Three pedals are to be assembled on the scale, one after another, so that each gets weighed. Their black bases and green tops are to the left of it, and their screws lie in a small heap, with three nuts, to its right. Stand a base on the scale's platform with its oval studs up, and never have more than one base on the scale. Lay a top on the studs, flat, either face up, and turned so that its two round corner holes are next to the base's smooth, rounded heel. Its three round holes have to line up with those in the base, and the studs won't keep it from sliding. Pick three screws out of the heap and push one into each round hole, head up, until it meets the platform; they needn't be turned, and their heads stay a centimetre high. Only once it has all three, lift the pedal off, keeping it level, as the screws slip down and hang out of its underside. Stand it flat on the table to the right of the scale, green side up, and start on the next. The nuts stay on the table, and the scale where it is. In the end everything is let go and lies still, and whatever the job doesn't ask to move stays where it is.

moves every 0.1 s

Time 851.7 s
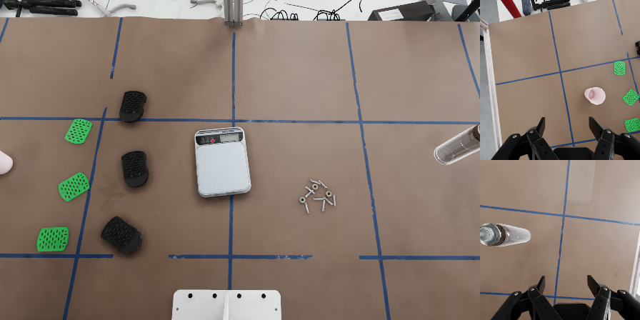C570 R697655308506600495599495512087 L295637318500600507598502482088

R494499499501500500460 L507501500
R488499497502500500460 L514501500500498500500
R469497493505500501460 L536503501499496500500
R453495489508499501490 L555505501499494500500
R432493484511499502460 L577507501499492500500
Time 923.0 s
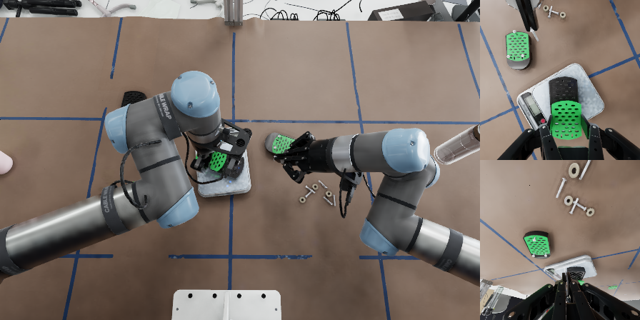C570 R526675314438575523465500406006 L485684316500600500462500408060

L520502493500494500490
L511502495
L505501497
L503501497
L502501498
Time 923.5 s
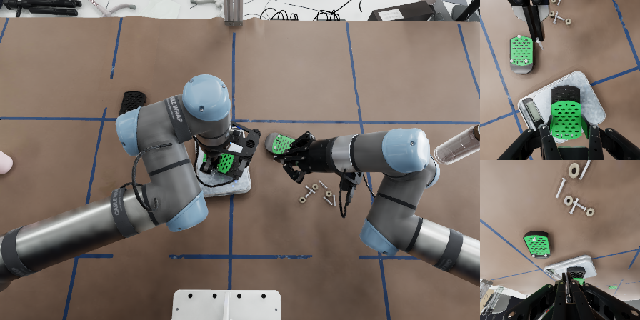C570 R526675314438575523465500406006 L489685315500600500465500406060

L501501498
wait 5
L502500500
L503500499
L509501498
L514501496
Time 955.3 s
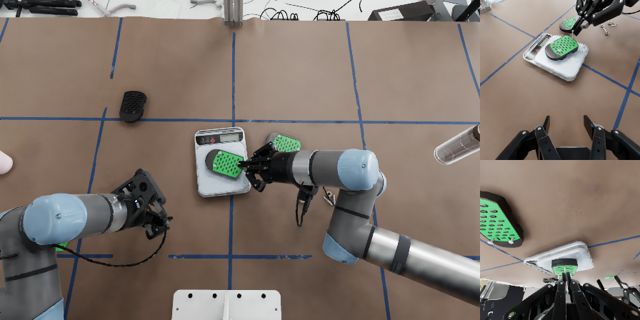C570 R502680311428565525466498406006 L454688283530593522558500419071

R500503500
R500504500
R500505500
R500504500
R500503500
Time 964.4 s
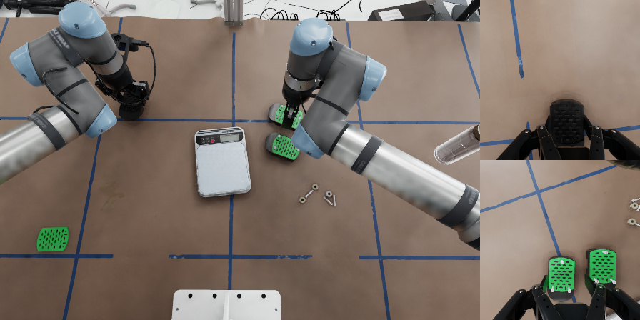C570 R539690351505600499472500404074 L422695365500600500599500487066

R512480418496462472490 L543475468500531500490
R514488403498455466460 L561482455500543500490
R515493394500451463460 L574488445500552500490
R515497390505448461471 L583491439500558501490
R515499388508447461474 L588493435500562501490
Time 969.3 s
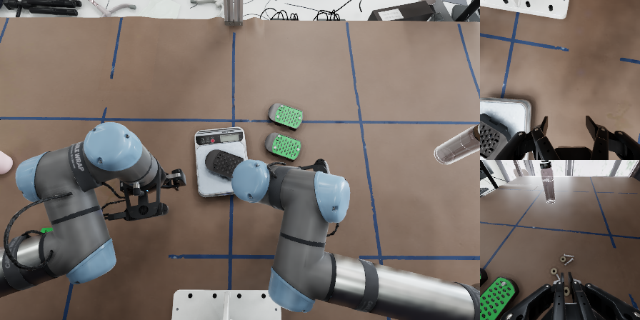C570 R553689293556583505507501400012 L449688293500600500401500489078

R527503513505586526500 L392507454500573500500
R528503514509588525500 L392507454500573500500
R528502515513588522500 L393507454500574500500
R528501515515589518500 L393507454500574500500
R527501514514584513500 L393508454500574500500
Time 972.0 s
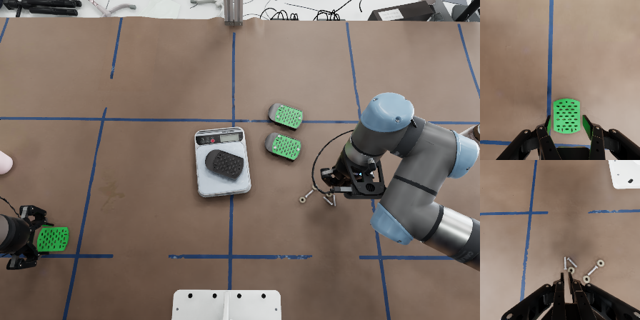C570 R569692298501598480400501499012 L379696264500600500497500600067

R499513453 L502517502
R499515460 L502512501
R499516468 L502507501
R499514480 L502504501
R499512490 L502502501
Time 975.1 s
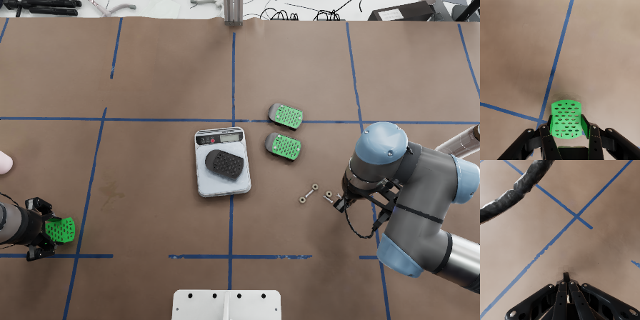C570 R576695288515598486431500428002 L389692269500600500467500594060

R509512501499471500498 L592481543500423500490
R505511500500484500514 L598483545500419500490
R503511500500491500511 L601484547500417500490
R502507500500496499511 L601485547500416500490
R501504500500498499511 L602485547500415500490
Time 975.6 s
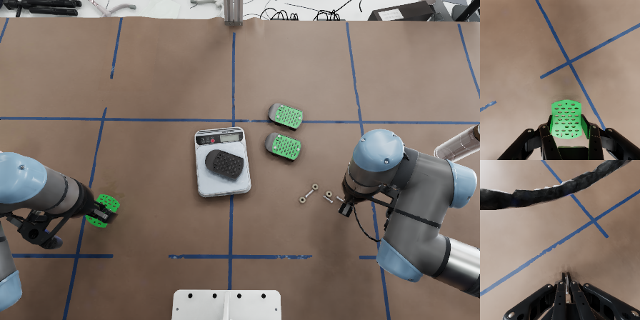C570 R578697289517598489446500416011 L418687283500600500408500538060

R499497500499499498505 L601486547500418500490
R497491501498499497500 L600488547500420500490
R486484508492499488500 L598491545500428500490
R475478515487500479500 L595494544500434500490
R463478524480500468500 L593497543500441500490
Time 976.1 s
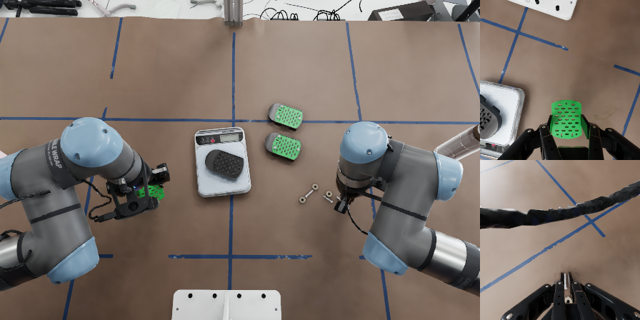C570 R575695291526595484447500416012 L447684296500600500408500460060

R453479530475500460500 L591499542500446500490
R455483527476500462500 L590500542500449500490
R460485523479500467500 L590501542500451500490
R472487515485500477500 L584501539500455500490
R482491509491500486500 L578501536500458500490
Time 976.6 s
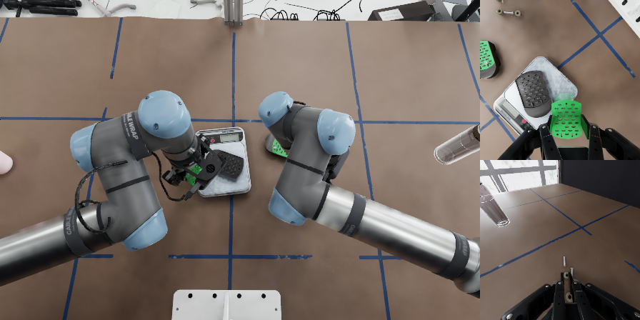C570 R563691298556575465447500415012 L474685309500600500441500419060

R491494505495500492500 L562501528500467500490
R496497503498500496500 L549500522500474500490
R498498501 L532499514500483500490
L520499509500490500490
L511499505500495500490
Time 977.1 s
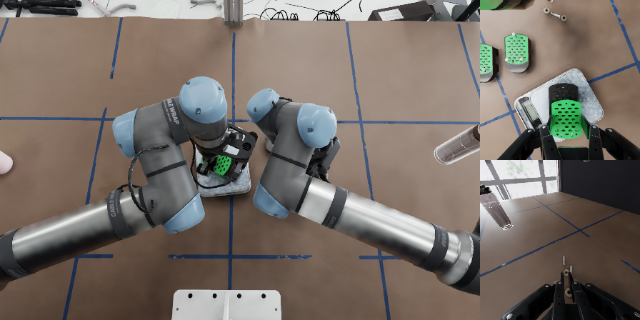C570 R561690299560570462446500416012 L487685314500600500464500407060

L507499503
L504499501
L503498501
L502498500
L502499500
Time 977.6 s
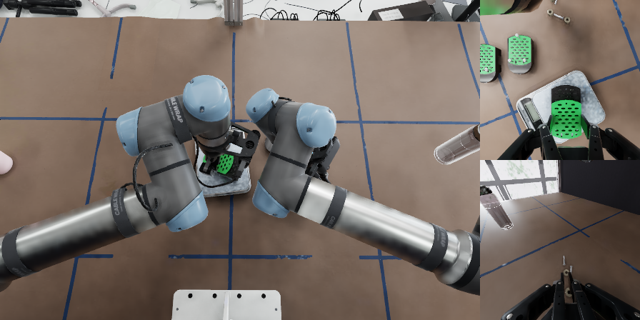C570 R561690299560570462447501415012 L488685315500600500465500406060

hold
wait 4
R504501498 L501500499
R508502496 L503501499
R517506490500501500500 L508501497
R525509485 L514501495
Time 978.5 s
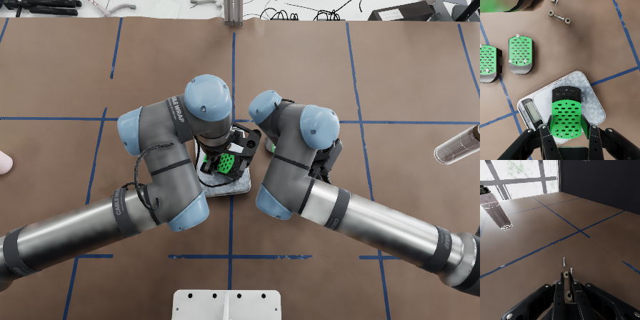C570 R563691298560571462446500416012 L489685315500600500465500406060

R529513482 L518502492
R531516481500502500500 L520503491
R524516485 L517505492
R517516490 L514506494
R510512494 L510506496
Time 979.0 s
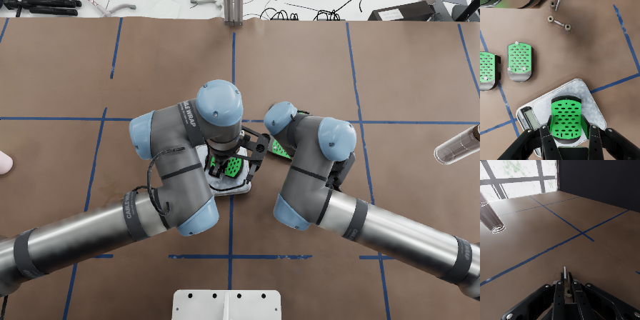C570 R571695293559571461445500416012 L494686313500600500465500406060

R505509497 L506506497
R503506499 L503505498
R502504499 L502504499
R501502500 L501503499
L501502499
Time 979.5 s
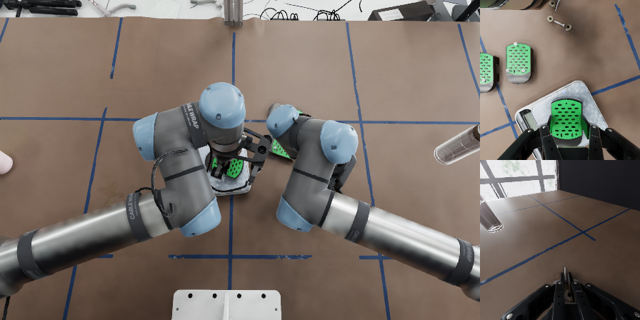C570 R572697292559571461445500417012 L495687313500600500465500406060

L501502499
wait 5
R499500500500500500487 L501500499
R500500500500500500487
R500499500500500500487 L500499499
R500498500
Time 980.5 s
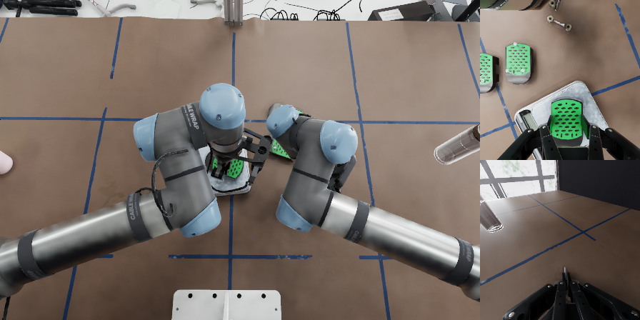C570 R572697292559571461445500417006 L495688313500600500465500406060

R496492502502499503493
R492485503504498507493 L500500499
R477476511511496519493
R464469519518495531493
R444464528527492547493
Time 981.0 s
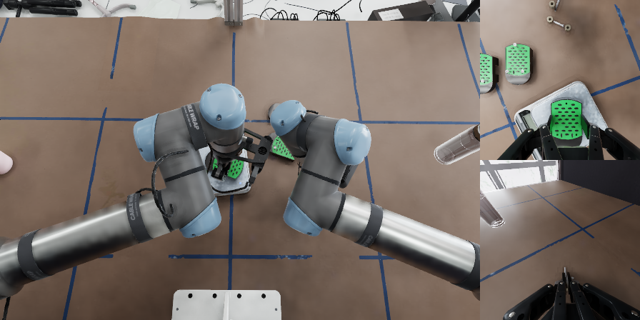C570 R567693295550581469447500415006 L495688313500600500465500406060

R427461535534490560493
R417460539537489569493
R431464531530491557493
R430464530529491558493
R446469523522493546493
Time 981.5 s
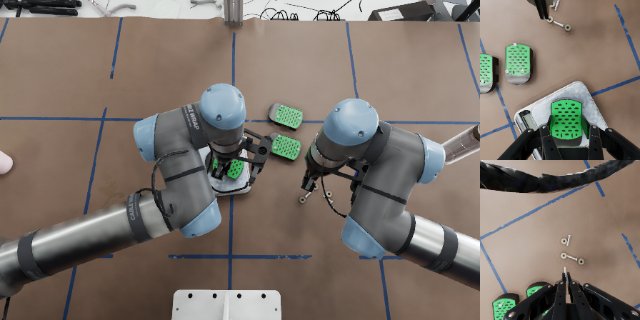C570 R546684305495600502457500410006 L495688313500600500465500406060

R444470524522493549493
R441470526522492552493
R449476523519493547493
R457480520516494540493
R472485513511496528493
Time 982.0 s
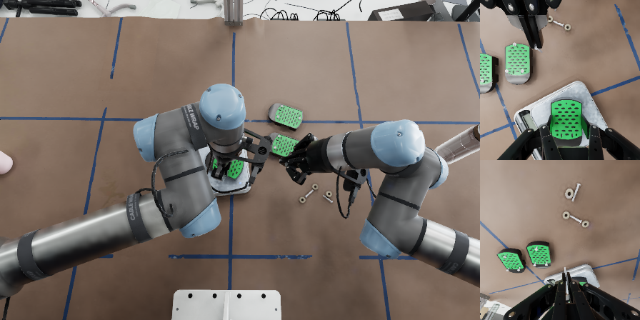C570 R529676313448583520464500407006 L495688313500600500465500406060

R484491507507498517493
R492495503504499509493
R497498501502499505493
hold
hold
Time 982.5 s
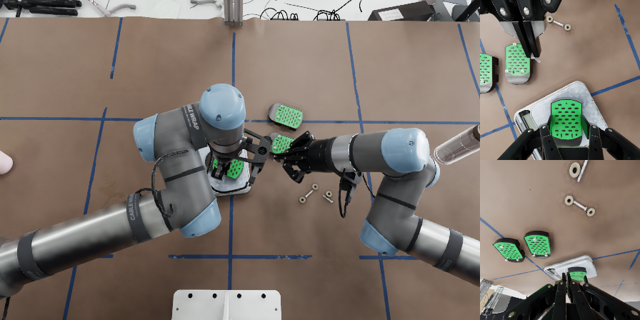C570 R526675314439576523465500406006 L495688313500600500465500406060

hold
hold
hold
hold
hold
hold
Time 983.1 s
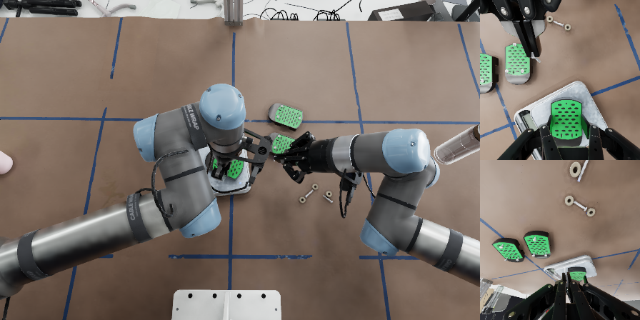C570 R526675314438575523466500406006 L495688313500600500465500406060

L500500500500501500514
L500500500500501500512
L500500500500501500512
L500500500500501500512
R494499501 L500498500500500500508
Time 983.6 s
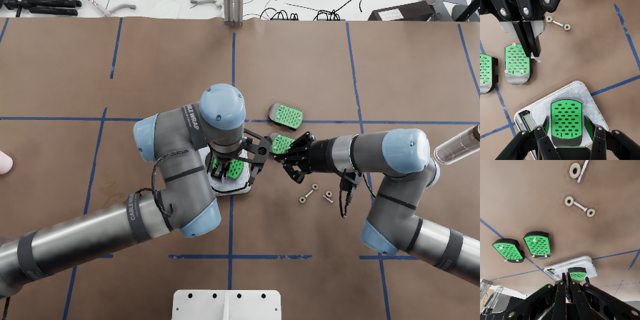C570 R526675314438575523465500406006 L495688313500600500464500407072

R488499502 L500495500
R472499505 L496490497500497499500
R457501507 L492486494500494498500
R438502510 L480486486499486495500
R422502513 L469488479498479492500
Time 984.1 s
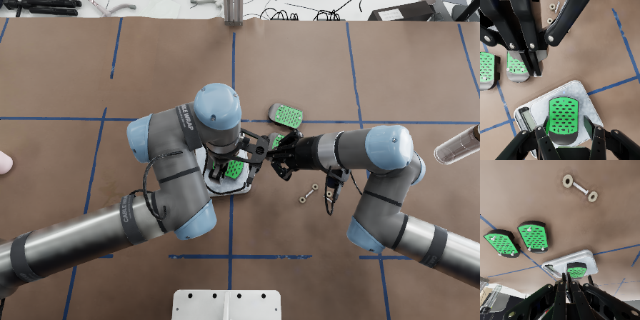C570 R517674316438575523465500406006 L493685311502600499469500405071

R417504513 L456494469498470488500
R416506513 L446498462498464485500
R429508511 L439502457499459483500
R442510508 L435505452500456482500
R461511505 L433506450501454482500
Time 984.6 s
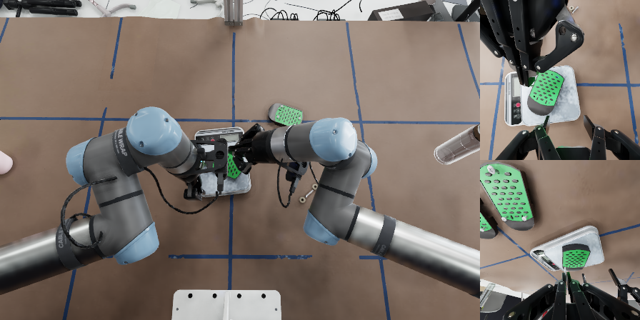C570 R494676320438575523465500406006 L476686300516599502506501400071

R476511503 L432507450503454482500
R487508501 L436506453504456483500
R493505500 L440505457505459484500
R496503500 L453503466505468487500
R498502499 L464501474504475490500
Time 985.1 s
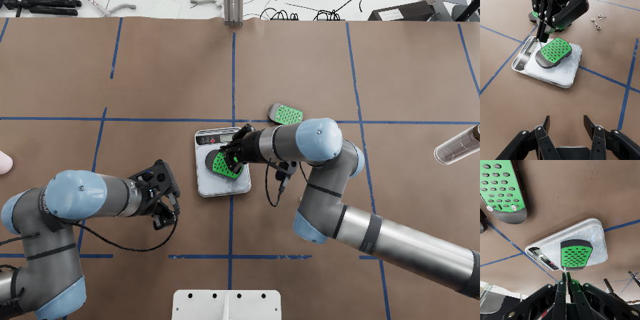C570 R490678320439575523465500406006 L458689287528594516547501412071

R498501499 L477499483503484493500
L487499490502490496500
L494499494501495498500
L498499497
L500499498
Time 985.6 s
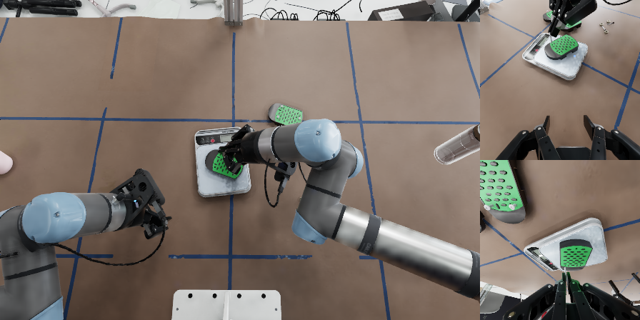C570 R489679320438575523465500406006 L453689284530593521556500417071

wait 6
R501501500
hold
R500502500
R500503499
R500504499
R500504499
R500503499
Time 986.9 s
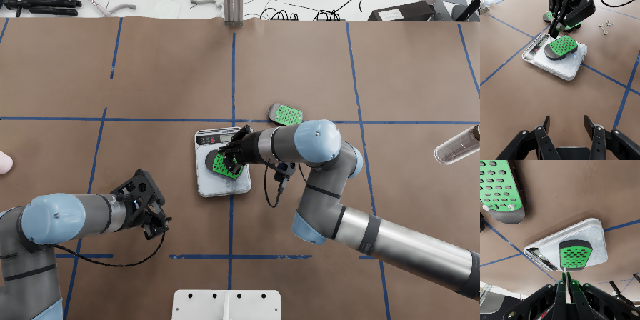C570 R489679320438575523465500406006 L453688283531593521557500418071

R500502499
R500502499
R500502500
R500503500
R500504500
R500504500
R499505500
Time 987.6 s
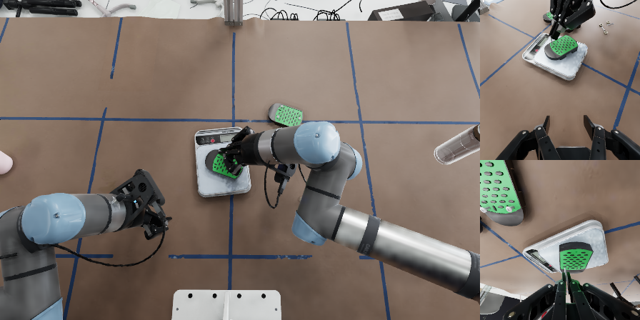C570 R490680320438575523465500406006 L453688283531593521557500418071

R499504500
R499503500
R499502500
hold
hold
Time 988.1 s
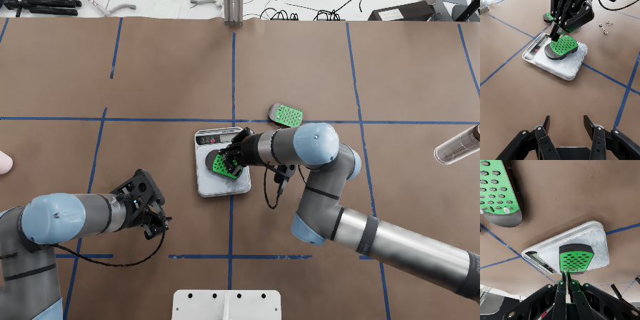C570 R489681320438575523465500406006 L453688283531593521557500418071

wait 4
R501501500
R501502500
R501503500
R501505500
R501505500
R500505500
R500503500500500500514
R500502500500500500508
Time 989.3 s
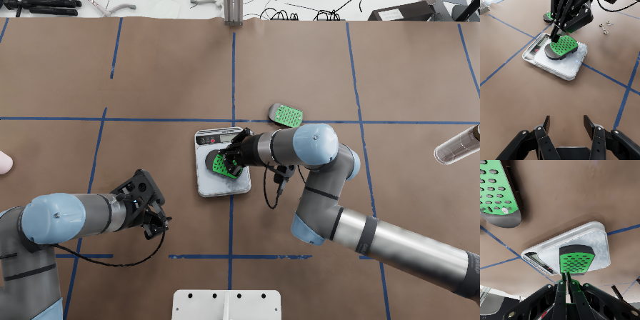C570 R489682320438575523465500406006 L453688283531593521557500418071

R501499499500500500508
R501496499500500500508
R508489495498497495506
R516484492497495491500
R533482484494486478500
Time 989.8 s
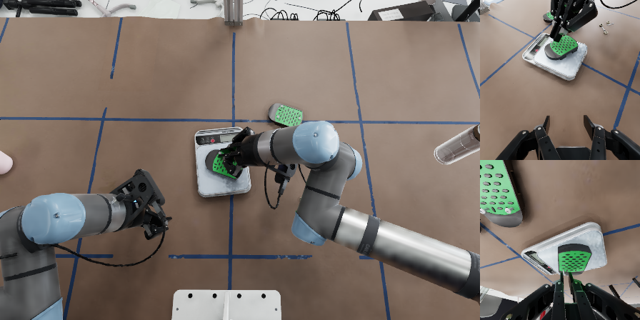C570 R491681318440578521467500405014 L453688283531593521557500418071

R548481477492478467500
R564487468492469453500
R577492461493462443500
R586499456498457436500
R593504453502453431500
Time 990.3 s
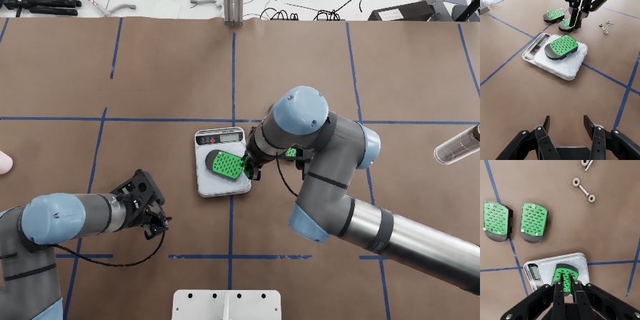C570 R505678312472596505492503400014 L453688283531593521557500418071

R599511450510450427500
R603516449516447425500
R597518453521449430500
R587518459524453438500
R565514469521462453500
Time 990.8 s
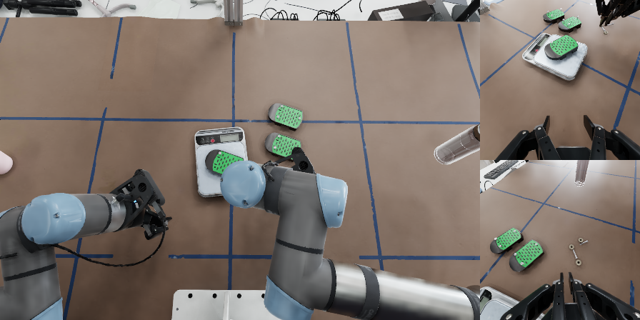C570 R536685296542587525547503412014 L453688283531593521557500418071

R548513477518471466500
R529508486512481479500
R517505492508488488500
R509502496504494494500
R505501498502497497500
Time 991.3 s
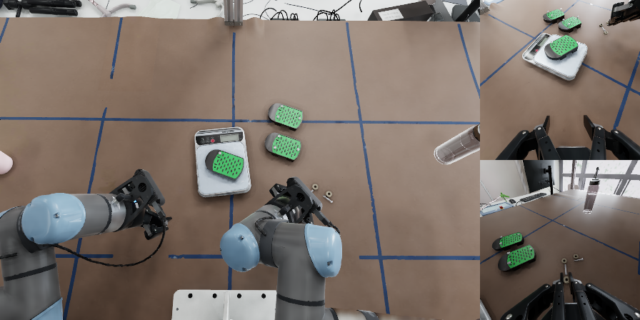C570 R545687292553572545565500424014 L453688283531593521557500418071

R503500499
R502500499
hold
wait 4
R502503502
R504506504
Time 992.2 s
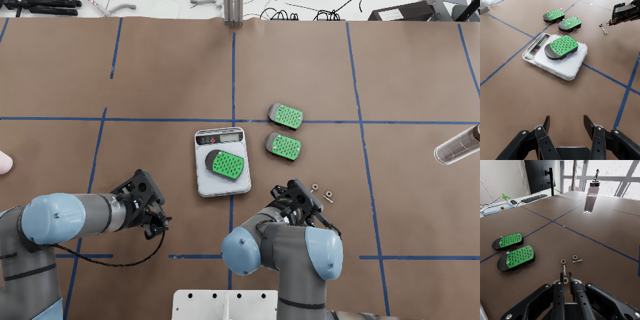C570 R545687291554571546565500424014 L453688283531593521557500418071

R508512508
R512517511
R514522513
R515525513
R512523510
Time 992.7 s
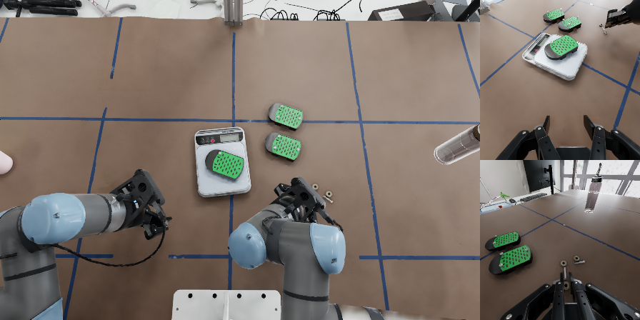C570 R548692294553571546565500424014 L453688283531593521557500418071

R508520507
R505514505
R503510503
R502506502
R501504502
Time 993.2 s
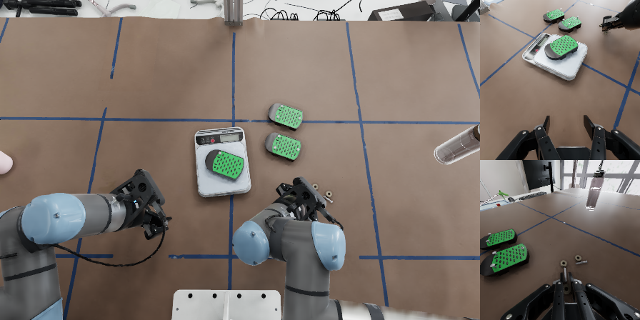C570 R550697295553571546565500424014 L453688283531593521557500418071

R501502501
hold
hold
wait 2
R500500501500500500485
R500500501500500500485
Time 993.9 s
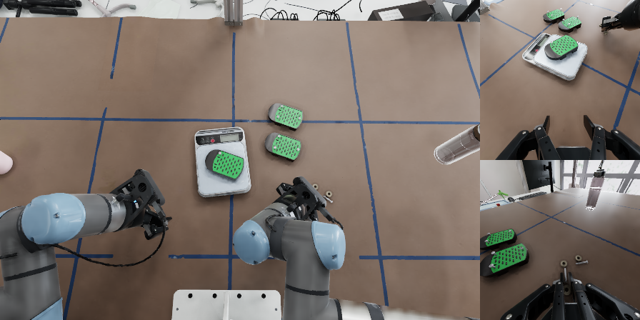C570 R550697295554571546565500424014 L453688283531593521557500418071

R500499500500500500485
R500498500
R496492500499501501492
R493486501498503503493
R479475504492510511493
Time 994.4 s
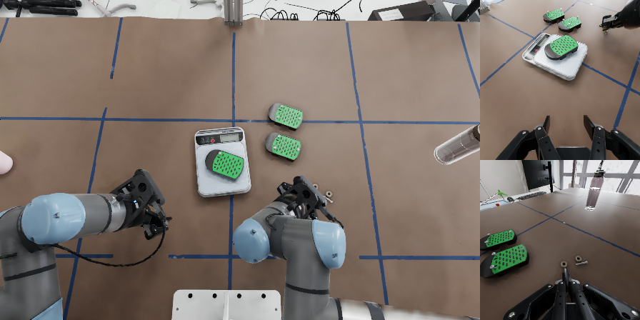C570 R550696296553572545564500423006 L453688283531593521557500418071

R465466506486516519493
R443460511480527532493
R425456515476535544493
R409457518476541555493
R398457521477546563493
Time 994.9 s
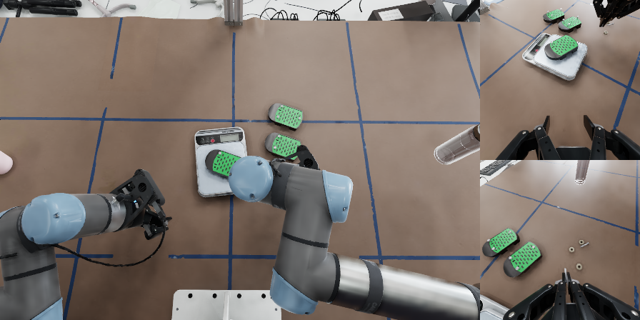C570 R533686299532593515538502408006 L453688283531593521557500418071

R391461524483547568493
R390464526488548571493
R395473526495546570493
R401479524501544568493
R418489520504537558493
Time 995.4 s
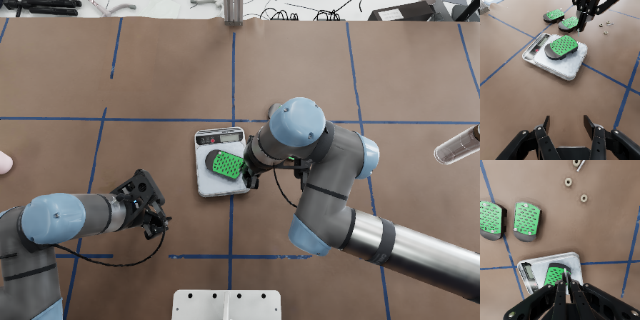C570 R504678306473596505493503400006 L453688283531593521557500418071

R431497516506532549493
R451503509505523536493
R469505505503515523493
R484505501502508513493
R492504500501504507493
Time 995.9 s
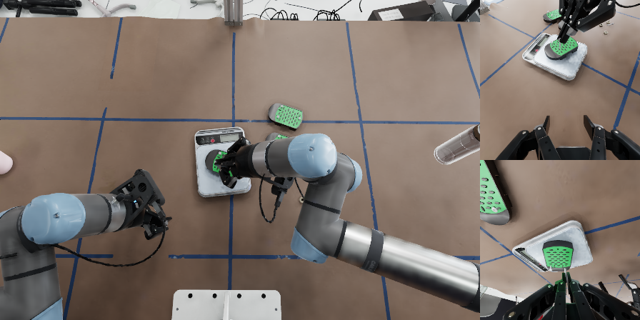C570 R487678311440577522466500406006 L453688283531593521557500418071

R496503499501502503493
R498502499
R499501498
R499501498
hold
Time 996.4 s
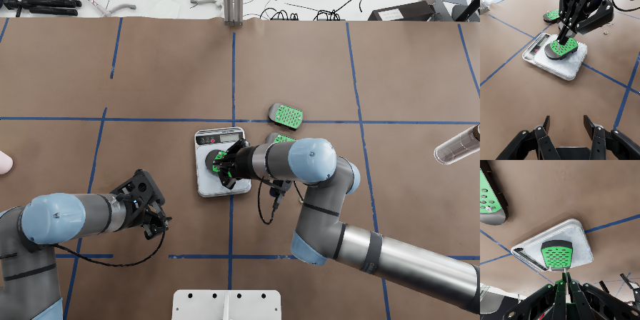C570 R487679311439576523465500406006 L453688283531593521557500418071

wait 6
R500501501
R499503501
R499504501
R498505501
R498505500
